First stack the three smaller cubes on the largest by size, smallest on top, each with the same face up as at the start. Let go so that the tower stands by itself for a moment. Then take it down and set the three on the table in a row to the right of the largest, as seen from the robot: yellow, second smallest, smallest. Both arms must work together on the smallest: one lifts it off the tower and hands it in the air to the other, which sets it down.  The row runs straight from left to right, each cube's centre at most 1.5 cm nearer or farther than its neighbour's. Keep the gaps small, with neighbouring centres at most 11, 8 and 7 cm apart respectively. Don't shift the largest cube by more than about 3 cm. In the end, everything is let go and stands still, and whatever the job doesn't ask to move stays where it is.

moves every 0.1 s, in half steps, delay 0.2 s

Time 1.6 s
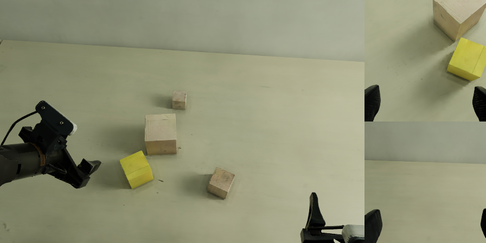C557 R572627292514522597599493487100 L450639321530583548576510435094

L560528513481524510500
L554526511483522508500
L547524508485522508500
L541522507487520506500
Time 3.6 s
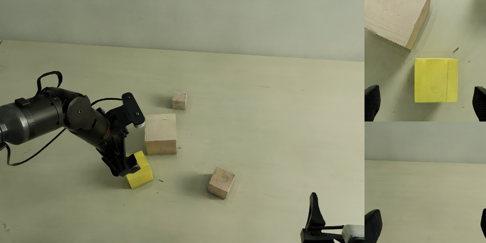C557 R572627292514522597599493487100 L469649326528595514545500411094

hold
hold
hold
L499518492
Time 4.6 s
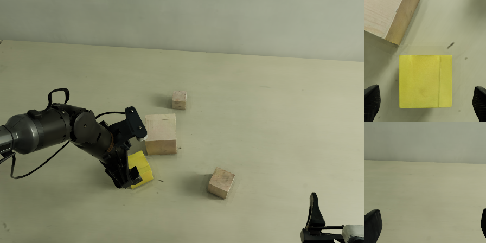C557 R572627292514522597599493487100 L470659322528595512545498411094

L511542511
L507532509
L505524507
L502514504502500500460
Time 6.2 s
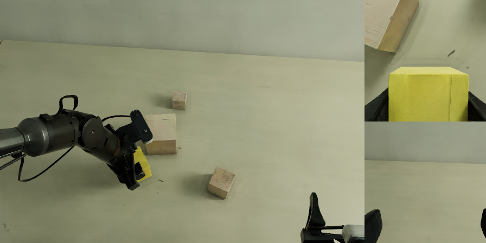C557 R572627292514522597599493487100 L472655323529595513546498411059

L487426558500496504490
L495448559
L514474561498496502490
L528492561
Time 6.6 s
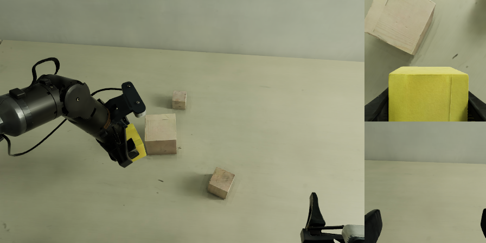C557 R572627292514522597599493487100 L471641331529595515548500412059

L533500558
L534502548498496502490
L533502536
L527502527
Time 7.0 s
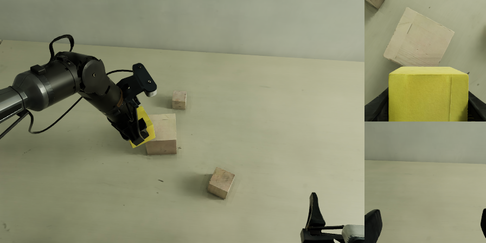C557 R572627292514522597599493487100 L476642341529595515549499413059

L525500521
L516498514
L511496511
L509496509
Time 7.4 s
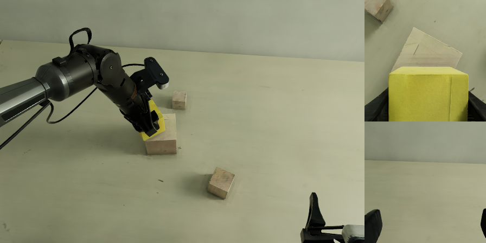C557 R572627292514522597599493487100 L481643346528595515550498413059

L511496509
L511498509500498502490
L511498509
L509496507
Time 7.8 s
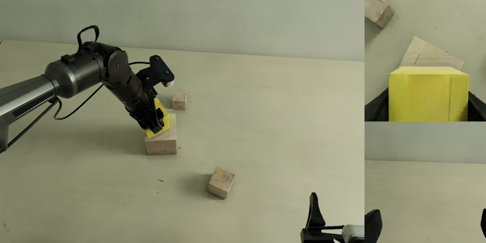C557 R572627292514522597599493487100 L484643347528595515550498413059

L503494506
L498494502
L496494500
L496494500
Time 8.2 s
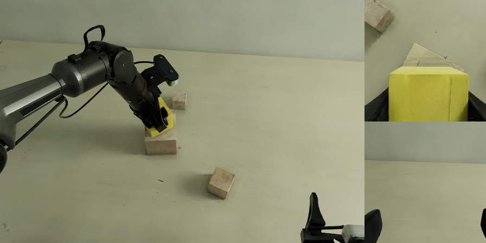C557 R572627292514522597599493487100 L485644348528595515551498414059

L496494500
L498494500
L498496500
hold
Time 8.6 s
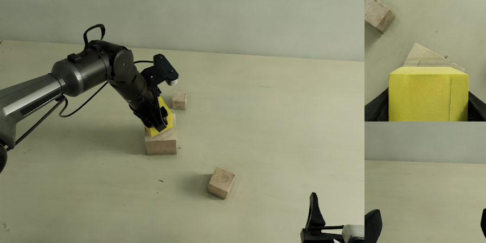C557 R572627292514522597599493487100 L485643348527595515551499414059

hold
hold
L508504503
L515508506
L517516508
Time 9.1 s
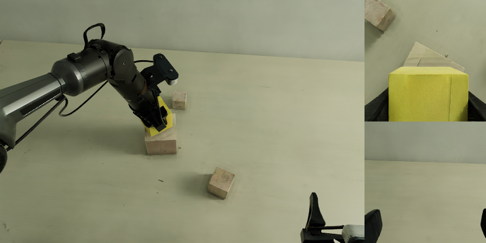C557 R572627292514522597599493487100 L485643348527595515551499414059

L515522506
L509522505
L505520507
L503514508
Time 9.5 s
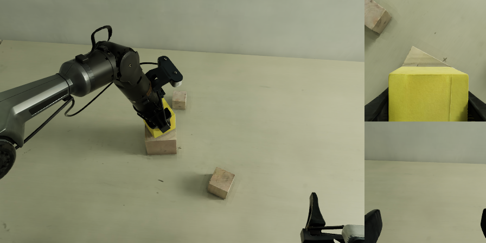C557 R572627292514522597599493487100 L487646348526596513550498414059

L503512506
L500512504
L500510502
L500508502
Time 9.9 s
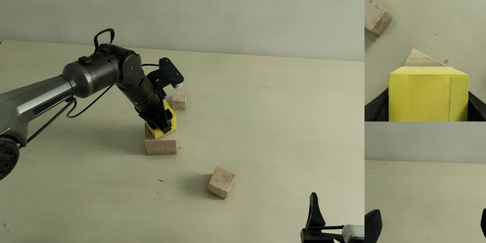C557 R572627292514522597599493487100 L487647349527595514551499414059

L502506502
L502506504502500500534
L500506502500500500534
L500504500500500500527
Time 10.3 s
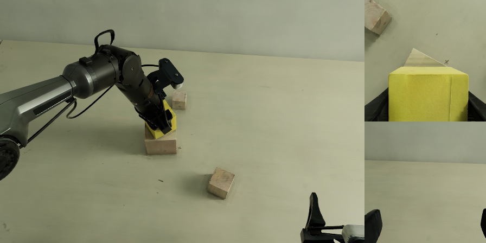C557 R572627292514522597599493487100 L487648349527595515551499414065

L500504500500500500507
hold
hold
hold
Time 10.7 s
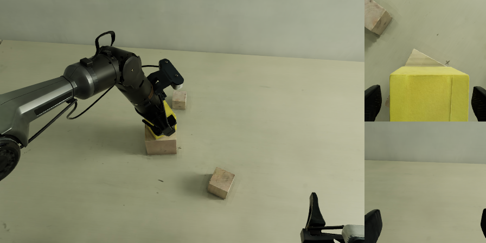C557 R572627292514522597599493487100 L487648349527595515551499414091

L493476495
L485452490
L476414485501500496500
L470380482505500491500
L485376478514494480490
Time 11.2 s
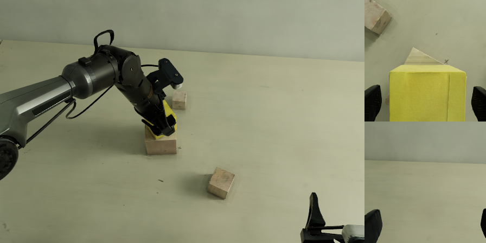C557 R572627292514522597599493487100 L487644348527595514550499414091

L503388471519486471490
L533436458518480470495
L553474453517474472500
L561496452515476476500
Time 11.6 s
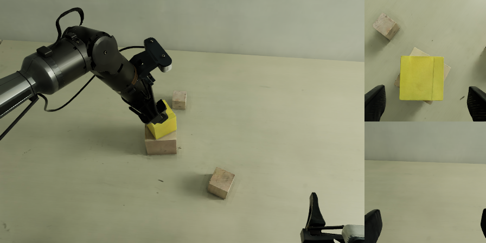C557 R572627292514522597599493487100 L486627344537590525555500416083

L559510456512476482500
L558516461512476486500
L558522463511474489500
L541512475507480491500
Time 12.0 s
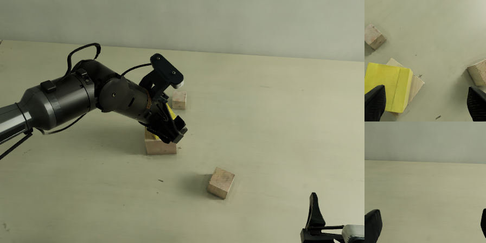C557 R572627292514522597599493487100 L496631335541584535565500424083

L539518477505480495500
L543530473504480498500
L552542465502476500500
L539532475502482500500
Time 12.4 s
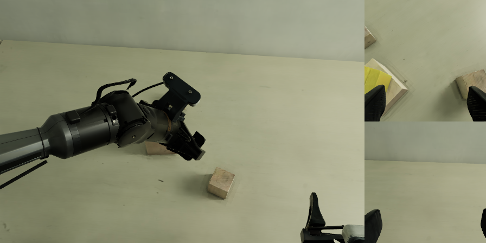C557 R572627292514522597599493487100 L504634329538582542573501432083

L537532475498480500500
L543534473498480502500
L547540470494474503500
L533530476497480504500
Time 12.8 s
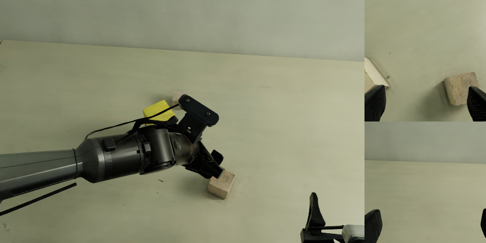C557 R572627292514522597599493487100 L511642323533583545580501440083

L526526481495482505500
L524524481493484507500
L522524483493484507500
L518522482493484507500
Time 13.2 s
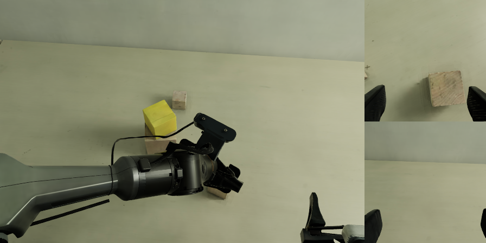C557 R572627292514522597599493487100 L517648318527585545585501447083

L512516484493486505500
L508512487491490505500
L506508487491492505500
L504508487489494507500
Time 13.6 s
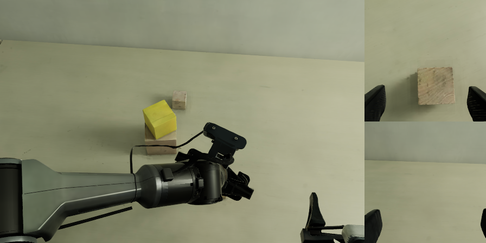C557 R572627292514522597599493487100 L521653315522588543588502452083

L502508488489496507500
L502508488489496507500
L502508488489496507500
L501504492493496507500
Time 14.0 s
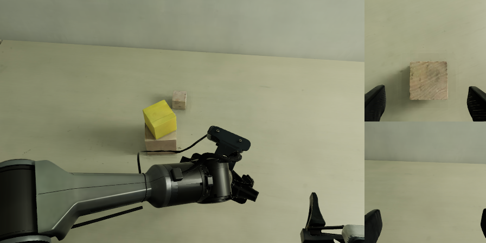C557 R572627292514522597599493487100 L522655313518591538589501455083

L498500496497498504500
L496496499
L498494500
L498494500
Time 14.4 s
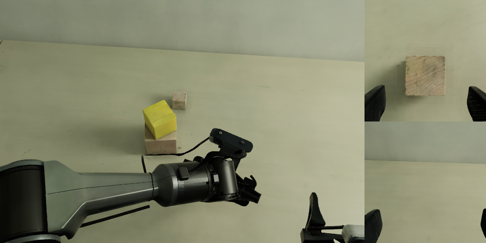C557 R572627292514522597599493487100 L522656312516592535589501455083

L498494500
L498496500
hold
hold
hold
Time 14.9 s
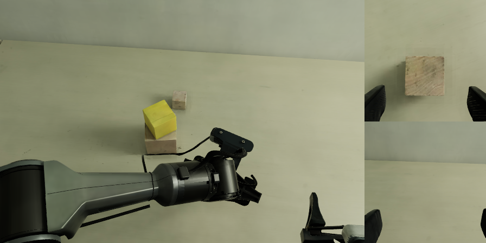C557 R572627292514522597599493487100 L522655312516592535590502456083

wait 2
L500520504
L503542510
L504558518
L509568523
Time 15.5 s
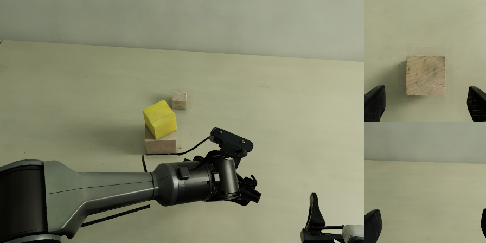C557 R572627292514522597599493487100 L522657312515592535589502455083

L509562525
L507552527
L505536524
L505526522
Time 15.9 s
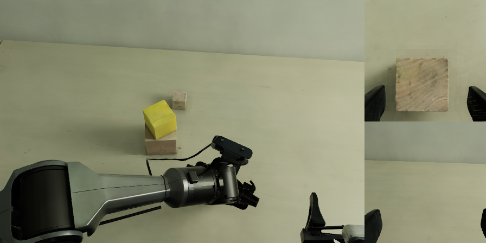C557 R572627292514522597599493487100 L524667314514593534589503455083

L504514518502500498460
L504506514502500498460
L504500514502500498460
L503498512501500496460
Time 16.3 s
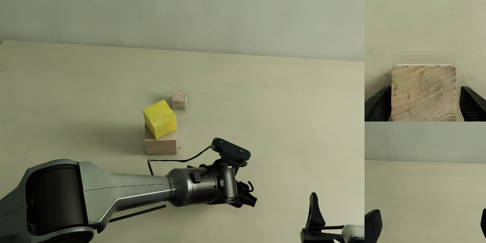C557 R572627292514522597599493487100 L524671315514593534589503455049

L503498512502500498460
L503500510502500498460
L499476508503500496490
L497454506507500495490
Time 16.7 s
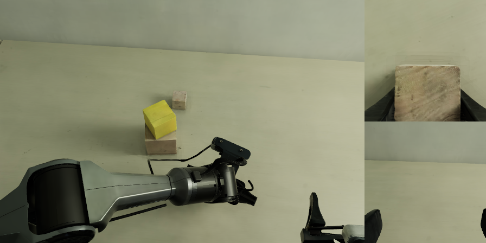C557 R572627292514522597599493487100 L524671315514593534589503455049

L480422515513508492490
L464396523517514490490
L448386535517522490490
L441386546517526490490
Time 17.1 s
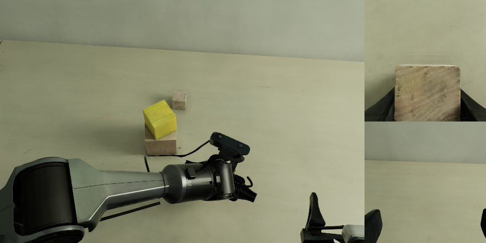C557 R572627292514522597599493487100 L521662317518591538588502453049

L434392552513528492490
L430400553509528493490
L426408553503528496490
L424414554502528498490
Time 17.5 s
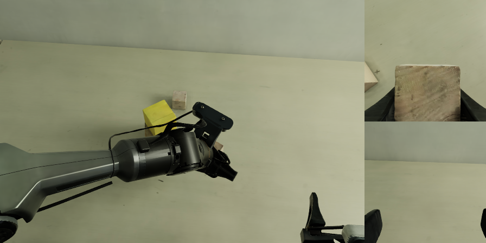C557 R572627292514522597599493487100 L511644327528587541580503440049

L429430549498526500490
L433444543494524503490
L440452538492522503490
L462466521494514503490
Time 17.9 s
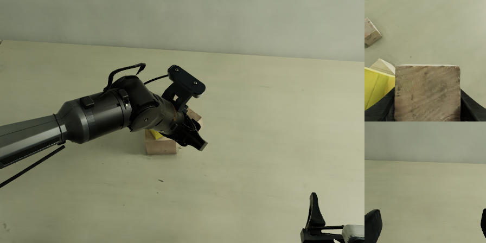C557 R572627292514522597599493487100 L499632337533587536571502430049

L468476518494508503490
L470482518493504505490
L470486520493504505490
L470492520493504505490
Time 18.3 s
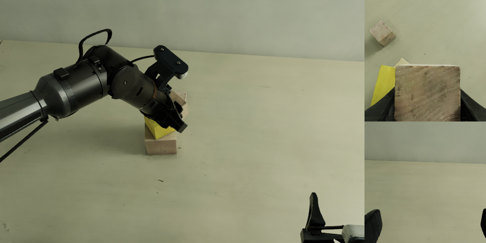C557 R572627292514522597599493487100 L492628342534589531567501425049

L477500513493502505490
L485506506493502505490
L490508503492500503490
L490510503492500503490
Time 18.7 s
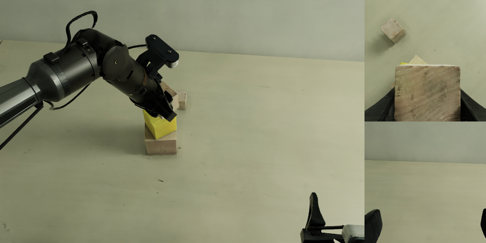C557 R572627292514522597599493487100 L488627346531591529566501425049

L490510503492500503490
L493510505492500503490
L492510503494500503490
L496508500
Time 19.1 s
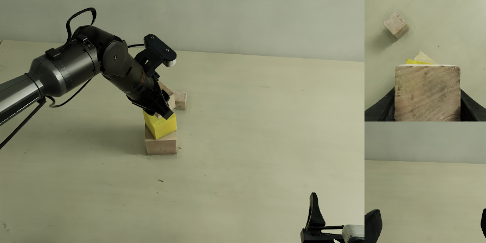C557 R572627292514522597599493487100 L486629347529592526566501425049

L500504496
L500502496
L501500496
L501500496
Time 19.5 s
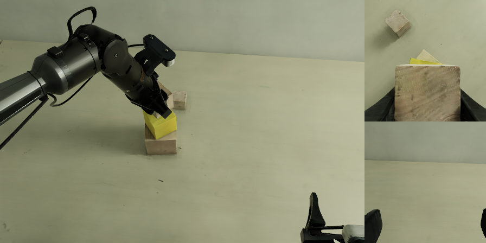C557 R572627292514522597599493487100 L485630348528593526566501425049

L501500494
L501500496
hold
hold
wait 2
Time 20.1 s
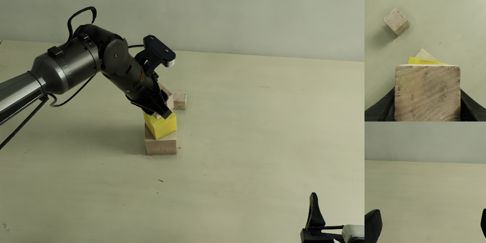C557 R572627292514522597599493487100 L485630347528593525566500425049

L502508502496500502490
L502514504493500507490
L502522504493500507490
L502526502495500507490
L500522500
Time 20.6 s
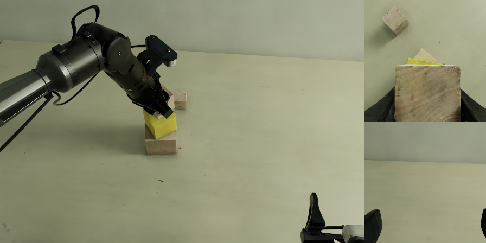C557 R572627292514522597599493487100 L486631348526594522565499424049

L500518500
L500512500
L500512500
L500510502
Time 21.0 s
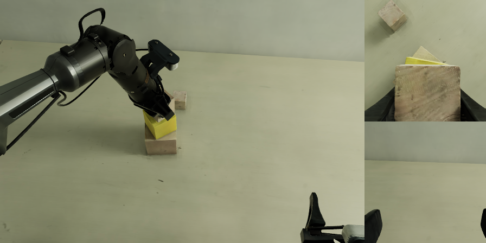C557 R572627292514522597599493487100 L486634348525595520566499424049

L500508502
L500506502
L502506502
L500504502502500500534
